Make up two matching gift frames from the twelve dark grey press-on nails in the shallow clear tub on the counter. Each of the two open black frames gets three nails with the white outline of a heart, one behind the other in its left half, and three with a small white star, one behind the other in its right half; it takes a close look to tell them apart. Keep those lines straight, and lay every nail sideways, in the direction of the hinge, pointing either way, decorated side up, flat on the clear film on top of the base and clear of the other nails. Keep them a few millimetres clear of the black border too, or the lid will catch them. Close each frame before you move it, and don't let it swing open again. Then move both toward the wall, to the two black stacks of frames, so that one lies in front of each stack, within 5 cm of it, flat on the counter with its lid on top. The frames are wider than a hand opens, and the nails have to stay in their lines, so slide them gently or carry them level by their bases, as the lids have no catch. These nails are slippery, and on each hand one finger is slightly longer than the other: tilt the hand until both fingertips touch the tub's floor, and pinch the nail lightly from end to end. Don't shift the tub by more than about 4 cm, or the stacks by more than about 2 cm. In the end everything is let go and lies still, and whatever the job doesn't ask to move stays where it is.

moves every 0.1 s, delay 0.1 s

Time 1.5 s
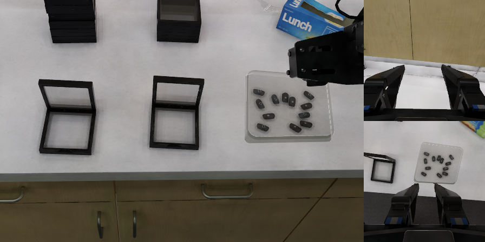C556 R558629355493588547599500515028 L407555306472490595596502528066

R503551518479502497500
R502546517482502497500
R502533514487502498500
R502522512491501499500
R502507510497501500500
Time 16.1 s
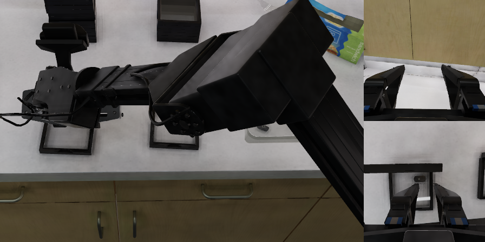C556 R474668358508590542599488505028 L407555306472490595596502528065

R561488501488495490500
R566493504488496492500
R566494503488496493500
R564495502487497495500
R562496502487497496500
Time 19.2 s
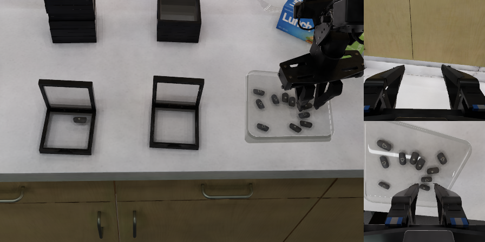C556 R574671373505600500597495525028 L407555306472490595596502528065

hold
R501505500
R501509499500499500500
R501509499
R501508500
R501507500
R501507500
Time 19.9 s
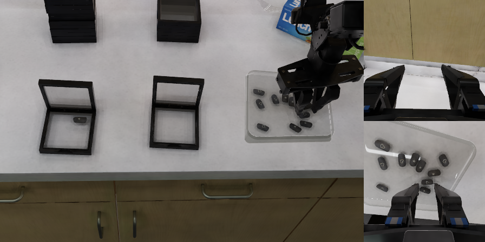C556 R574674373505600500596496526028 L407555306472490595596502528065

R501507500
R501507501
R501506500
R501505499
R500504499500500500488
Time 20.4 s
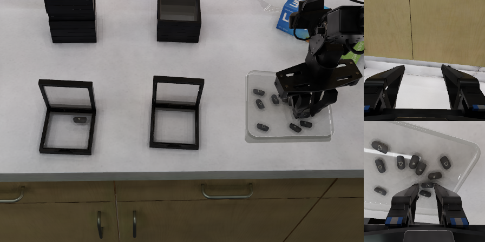C556 R574676373505600500596496526028 L407555306472490595596502528065

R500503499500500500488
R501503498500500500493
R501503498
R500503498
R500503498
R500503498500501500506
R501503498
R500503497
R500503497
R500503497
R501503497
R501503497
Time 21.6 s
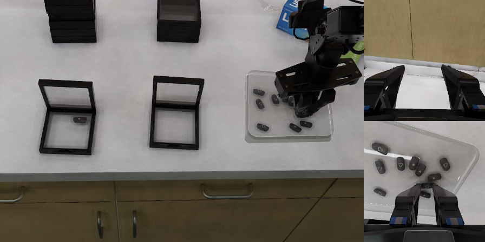C556 R574676374505600501596495527020 L407555306472490595596502528065

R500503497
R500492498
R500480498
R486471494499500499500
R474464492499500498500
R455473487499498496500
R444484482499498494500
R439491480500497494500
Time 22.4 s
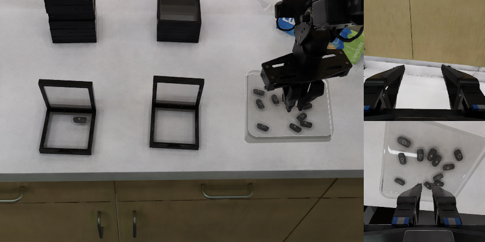C556 R561668369509600497596492526017 L407555306472490595596502528065

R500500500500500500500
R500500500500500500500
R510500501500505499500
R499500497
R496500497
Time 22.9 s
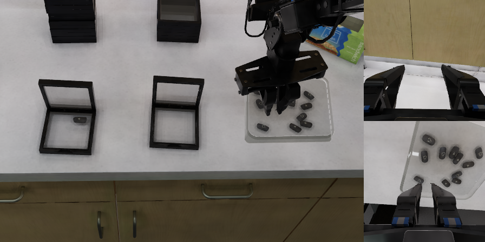C556 R555668367511599497596490528017 L407555306472490595596502528065

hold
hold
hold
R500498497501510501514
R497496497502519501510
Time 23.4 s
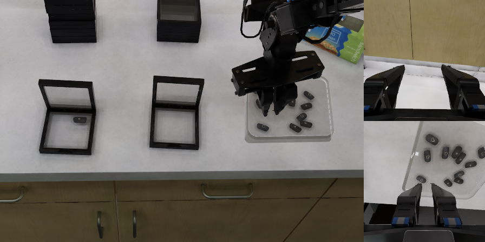C556 R554668367511599497597490520025 L407555306472490595596502528065

R497495495502525502505
R496493495502526502500
R496492496503527502500
R497491497503527502500
R497497497503524502500
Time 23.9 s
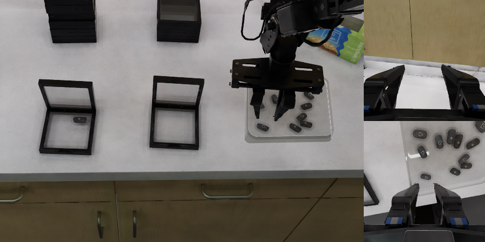C556 R552668364508600495597492479027 L407555306472490595596502528065

R498502499503522501500
R499505500502513501500
R501507501501505501500
R502507498
R503505498
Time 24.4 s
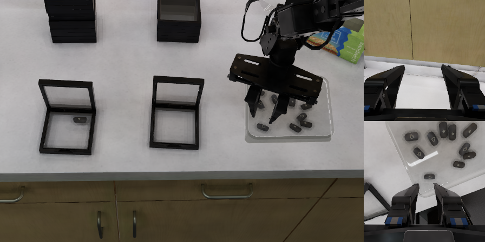C556 R551670364506600497593493465027 L407555306472490595596502528065

R503502499
R503502499
R503502499
R503502499
R502501499
R502500499
R502500499
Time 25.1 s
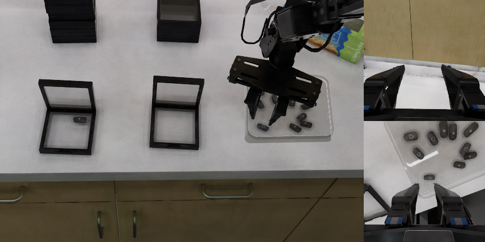C556 R552670364506600497593493465027 L407555306472490595596502528065

hold
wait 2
R503505499
R506509500
R506510499500499499500
R504510499
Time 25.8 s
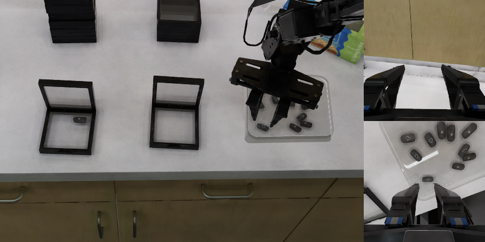C556 R553672364506600497593493464027 L407555306472490595596502528065

R501509499
R500508499
R500508500
R500508501
R500506501
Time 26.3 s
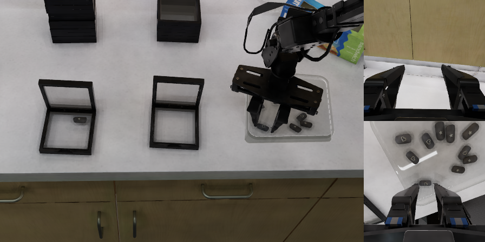C556 R554676363506600496593493465027 L407555306472490595596502528065

R499504501
R499503502500500500488
R499503502500500500488
R501503501500500500493
R501503500
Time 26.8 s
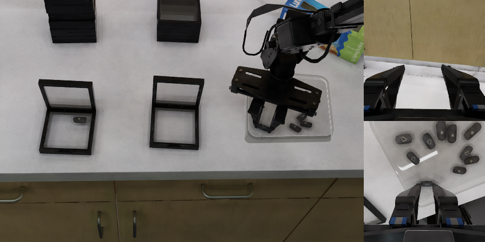C556 R553676364506600496593493465020 L407555306472490595596502528065

R501503500
R501503500
R501503500500500500506
R501503500
R501503500
R501503500
R501503500
R501503500
R501503500
R501503500
R500492501
R499482502
R495467502500499500500
R490454502501498500500
R470464495502493497500
R451479486501488495500
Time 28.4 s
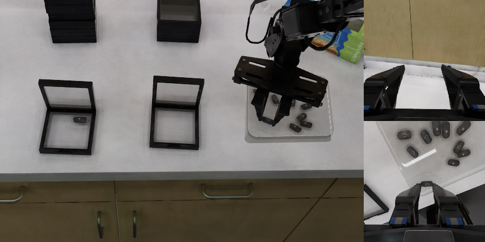C556 R552666363508600495593491465020 L407555306472490595596502528065

R437490481502483493500
R434492482503482493500
R436492487506484494500
R436493491507485496500
R435495495509487497500
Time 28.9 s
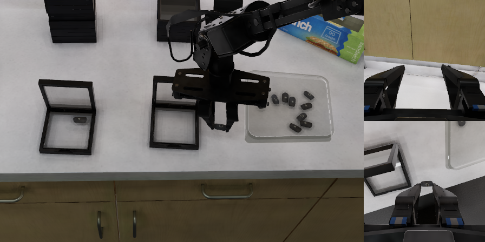C556 R522664355518598503598482487020 L407555306472490595596502528065

R435498497509488497500
R434499499510489498500
R434499500511489499500
R433499502512491501500
R433499503513492502500
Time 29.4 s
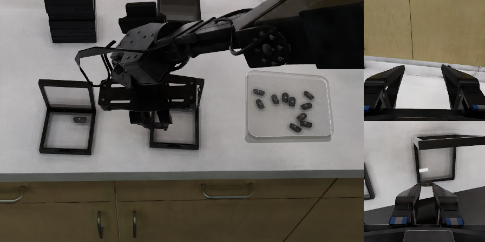C556 R498664354519596519598481497020 L407555306472490595596502528065

R433499505513494503500
R432499506513495505500
R432498506513496506500
R432497507514497507500
R443501507512497506500
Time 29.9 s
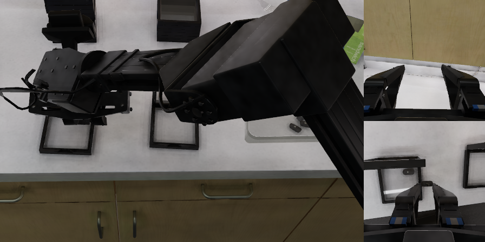C556 R471666357512592537599488499020 L407555306472490595596502528065

R454503507510497506500
R471505509506499504500
R483506510504499502500
R490503509503499502500
R493501507
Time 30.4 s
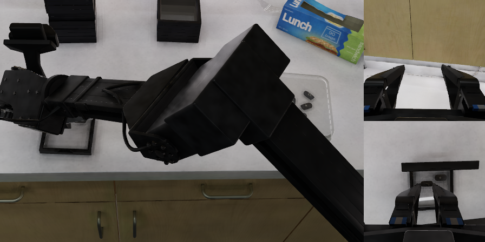C556 R460672359508589544600491500020 L407555306472490595596502528065

R493497505
R494495505
R495493504
R495493504
R495493504
R495493504
R496494503
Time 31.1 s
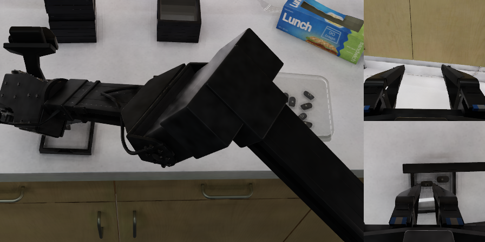C556 R459672360507589545600492500020 L407555306472490595596502528065

R497495502
R498496501
R498496501
R498496501
R499498501
R499498501
R499498500
hold
R500498501
R499498500
R499498500
R499498500
R499498500
R499498500
R500498501
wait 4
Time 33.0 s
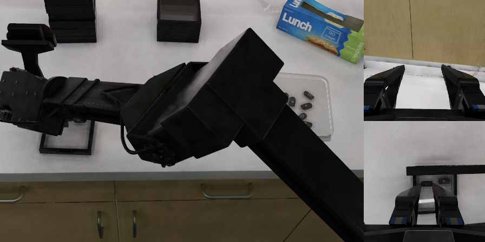C556 R459671360506589546600493500020 L407555306472490595596502528065

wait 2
R500503501
R500505503
R499506503
R502510501
R503511500
R504512500
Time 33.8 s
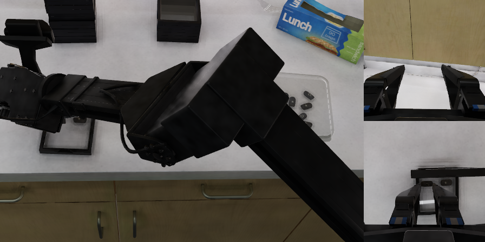C556 R457669361505588547600494500020 L407555306472490595596502528065

R504512499
R505512499
R504512499
R504512499
R504510499
R503507499
R502504499
R501502500
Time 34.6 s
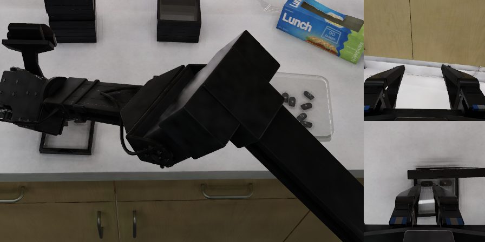C556 R459672361506589546600493500020 L407555306472490595596502528065

hold
hold
R500501499500501500514
R500501499500501500507
hold
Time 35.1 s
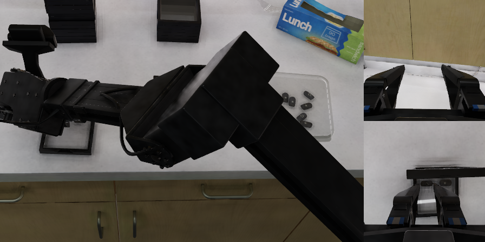C556 R459672361506589546600493500030 L407555306472490595596502528065

hold
hold
hold
hold
hold
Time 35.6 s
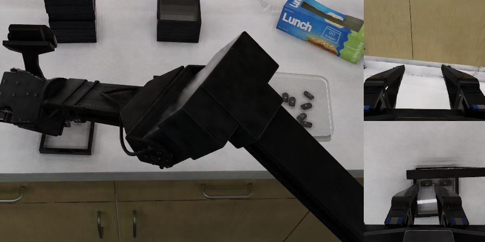C556 R459672361507589546600493499028 L407555306472490595596502528065

hold
R500492496
R500484491
R516479487496500498500
R529473487494500496500
R544477490491501495500
R556484495490503495500
R564489498489505495500
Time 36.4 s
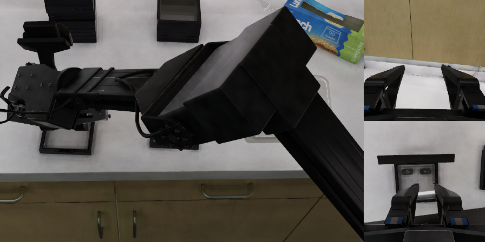C556 R473668355514592536599485499028 L407555306472490595596502528065

R565490497489505496500
R563491496489506497500
R561491496489507498500
R562493498490509500500
R563494499490509500500
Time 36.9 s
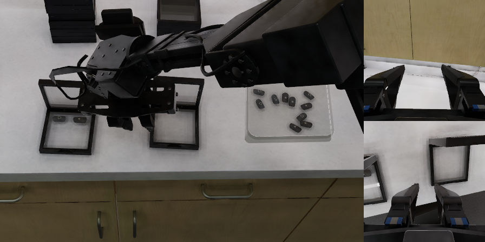C556 R504666355522596516597479491028 L407555306472490595596502528065

R563494501491511501500
R562495502492512502500
R562495503493513504500
R562495504493514504500
R561495507495515505500
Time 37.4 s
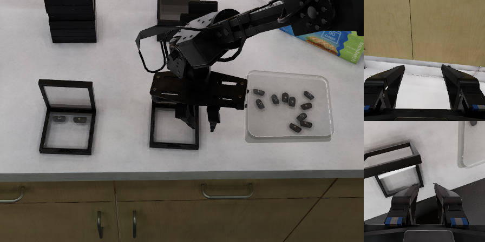C556 R532666357520598500595481475028 L407555306472490595596502528065

R561496508496516506500
R561496509497517507500
R560496510499517507500
R559496511501516507500
R558496512501516507500
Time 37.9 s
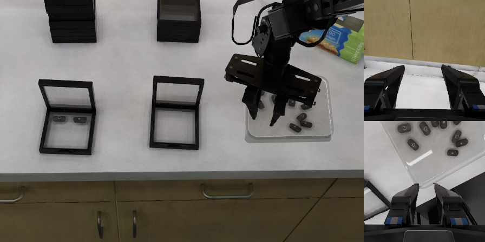C556 R558665363510599494587489453028 L407555306472490595596502528065

R544503509501512505500
R531511507502509503500
R512515504501503502500
R503517500
R499512498
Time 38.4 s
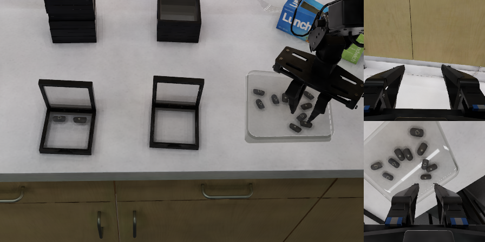C556 R569668366506600495582493444028 L407555306472490595596502528065

R499507498
R499505497
R499504497
R499504497
R499503497
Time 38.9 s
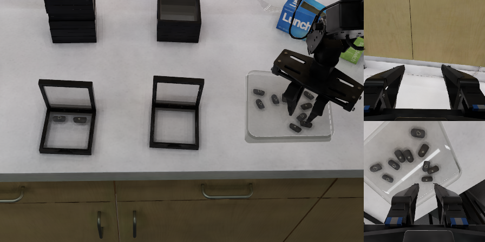C556 R569669366505600495582493444028 L407555306472490595596502528065

R500502498
R500502498
R500502498
hold
hold
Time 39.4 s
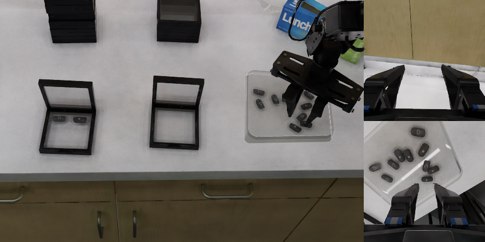C556 R569670366505600495583493444028 L407555306472490595596502528065

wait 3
R501505498
R502509497500499500500
R501510497
R502509497
R501508499
R502508499
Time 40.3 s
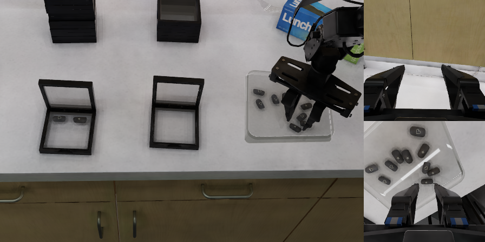C556 R569674365505600495583493445028 L407555306472490595596502528065

R502508499
R501507501
R501506501
R501504501
R501503501501500500489
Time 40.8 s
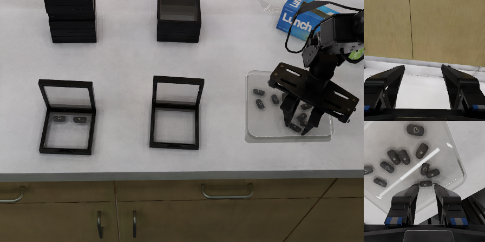C556 R569676364505600494583493445027 L407555306472490595596502528065

R501503501501500500489
R502503500500500500493
R502503499500500500495
R502502499
R502503499
R502503499500500500506
R502502499
R502503499
R502503499
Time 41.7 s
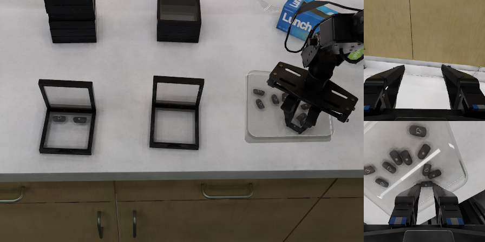C556 R569676364505600495584493446021 L407555306472490595596502528065

R502502500
R502502499
R502503499
R502503499
R502503499
R502503499
R502503499
R502502500
R502503499
R501492500
R501480501
R495465502500499499500
R489453504
R467464500502493496500
R446480496502487494500
R432490492503482493500
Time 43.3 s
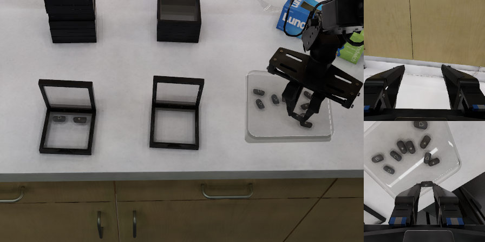C556 R561666363509599494586489450021 L407555306472490595596502528065

R430492491505481493500
R433492493507483494500
R435491495508484495500
R434492496509485496500
R432493498510485497500
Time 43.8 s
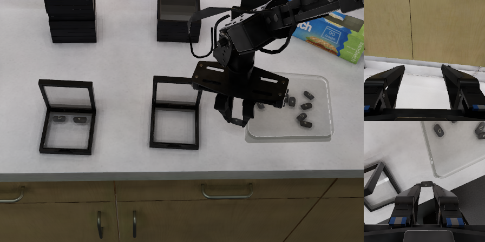C556 R530664359519598507595483474021 L407555306472490595596502528065

R431495498511486498500
R432498498511487498500
R432499498511488500500
R432498497512488501500
R431499495512489502500
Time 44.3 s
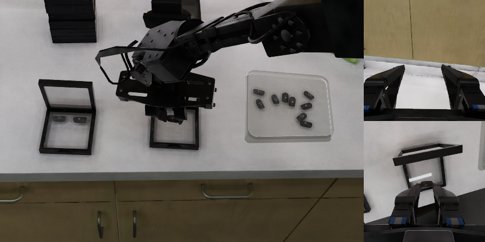C556 R504664358519595524598484487021 L407555306472490595596502528065

R431499494512490503500
R430500493512491504500
R430500492512491505500
R440503494510493505500
R450504497509494505500
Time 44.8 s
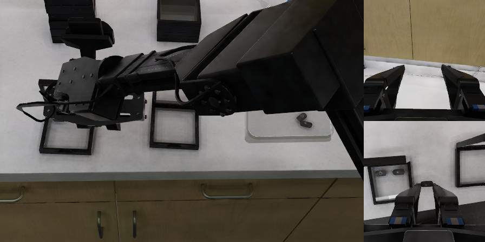C556 R475667354509590542600491498021 L407555306472490595596502528065

R469507502506497504500
R482508507504498503500
R490506508503499502500
R493504507
R494499506
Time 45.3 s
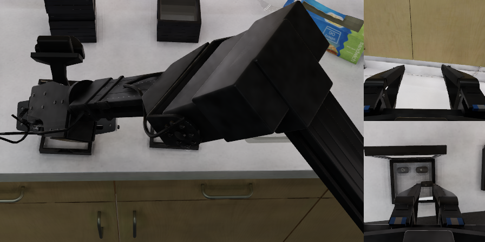C556 R470671355507589545600492501021 L407555306472490595596502528065

R495496505
R495494505
R495494504
R495494504
R497496503
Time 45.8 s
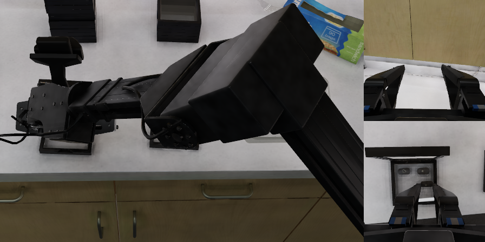C556 R469671355506589546600493500021 L407555306472490595596502528065

R498497502
R498497502
R499498501
R499498501
hold
